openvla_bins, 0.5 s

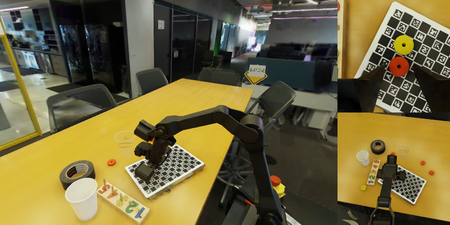R -72 245 673, -28 81 51, 45 -36 82, 52. Camera 542, 3 -91 -42

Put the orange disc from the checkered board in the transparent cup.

128 129 129 128 127 128 64
